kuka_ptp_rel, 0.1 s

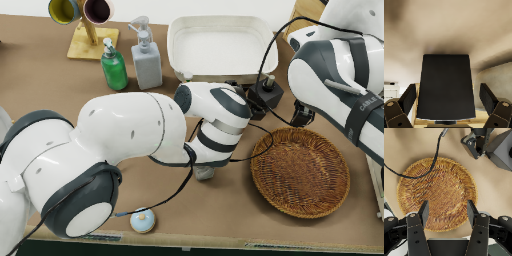R joints 9 -20 6 -128 2 109 -57, 429 -255 228, 2 -1 -100, 95 -31 2, 58. L joints -45 41 -10 -86 -96 181 -76, 597 -203 50, 47 -65 -59, 81 59 0, 87. Camera -3 1 851, 52 -1 -86, 4 -100 4

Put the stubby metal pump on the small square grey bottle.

R: GRIP(57.5)
L: PTP_REL {A1 0.54, A2 -2.27, A3 -0.08, A4 -2.38, A5 -0.45, A6 -0.37, A7 0.32}
L: GRIP(87.2)
